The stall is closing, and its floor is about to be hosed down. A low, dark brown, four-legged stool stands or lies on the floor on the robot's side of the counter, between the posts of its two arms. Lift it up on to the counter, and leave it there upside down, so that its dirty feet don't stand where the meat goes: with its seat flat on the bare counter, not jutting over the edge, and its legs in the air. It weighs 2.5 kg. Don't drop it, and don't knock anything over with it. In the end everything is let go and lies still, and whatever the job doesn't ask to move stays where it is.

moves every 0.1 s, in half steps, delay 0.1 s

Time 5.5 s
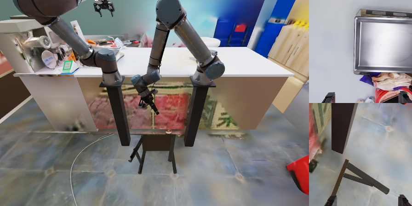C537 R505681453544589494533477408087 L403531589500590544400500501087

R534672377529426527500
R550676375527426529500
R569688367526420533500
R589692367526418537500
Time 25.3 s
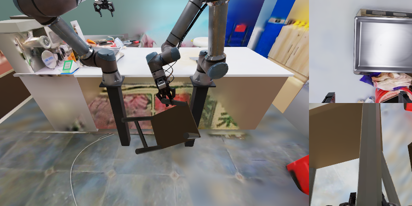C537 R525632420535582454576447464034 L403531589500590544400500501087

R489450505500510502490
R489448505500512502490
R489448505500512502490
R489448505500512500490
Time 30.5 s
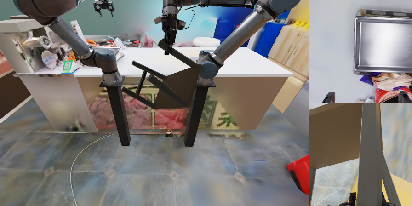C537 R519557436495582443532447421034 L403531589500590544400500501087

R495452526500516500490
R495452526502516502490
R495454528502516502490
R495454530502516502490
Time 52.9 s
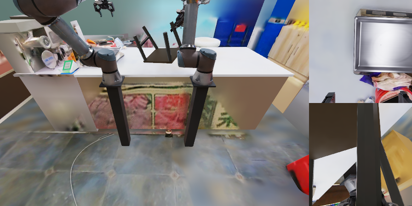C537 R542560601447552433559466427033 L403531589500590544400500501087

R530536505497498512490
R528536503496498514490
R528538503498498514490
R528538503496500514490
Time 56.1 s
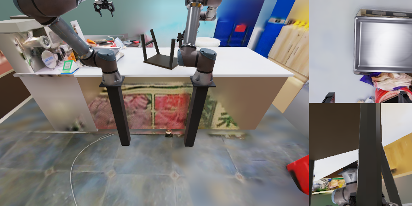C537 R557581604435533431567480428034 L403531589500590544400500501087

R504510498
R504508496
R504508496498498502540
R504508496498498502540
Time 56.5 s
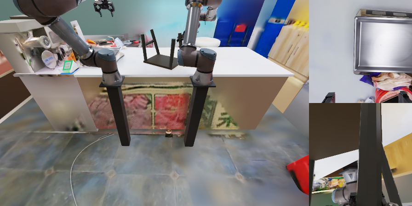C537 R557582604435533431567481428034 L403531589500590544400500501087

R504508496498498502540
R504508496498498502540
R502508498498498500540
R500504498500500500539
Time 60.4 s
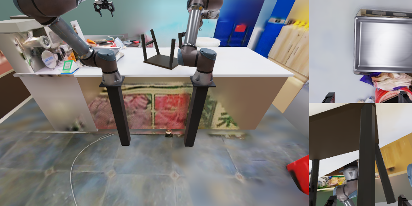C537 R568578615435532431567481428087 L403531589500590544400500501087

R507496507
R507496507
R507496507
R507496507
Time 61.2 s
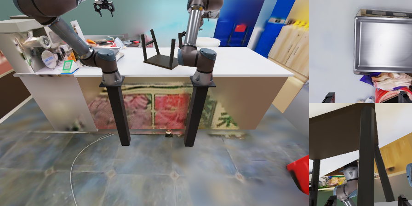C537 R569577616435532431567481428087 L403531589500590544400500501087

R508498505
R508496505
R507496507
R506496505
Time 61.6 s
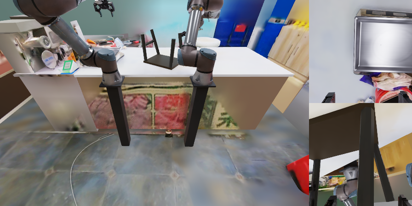C537 R570577617435532431567481428087 L403531589500590544400500501087

R504498504
hold
hold
hold
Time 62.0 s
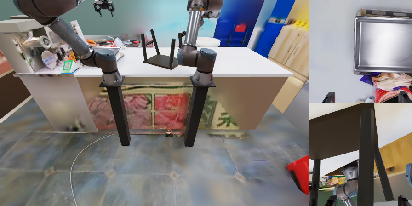C537 R571577617435532431567481428087 L403531589500590544400500501087

hold
hold
hold
hold
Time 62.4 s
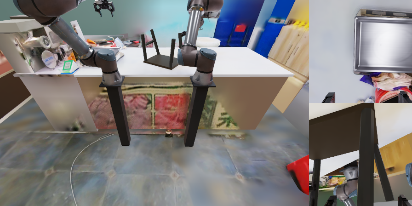C537 R571576617435532431567481428087 L403531589500590544400500501087

hold
hold
hold
hold
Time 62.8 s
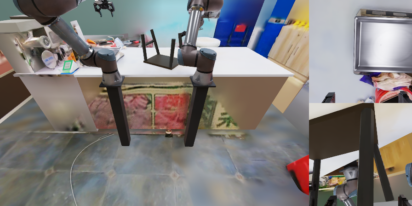C537 R571576617435532431567481428087 L403531589500590544400500501087

hold
hold
hold
hold
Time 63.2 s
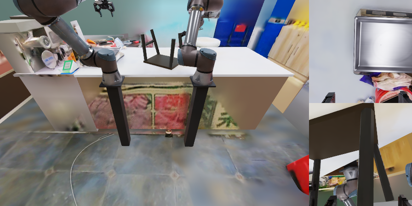C537 R571576617435532431567481428087 L403531589500590544400500501087

done
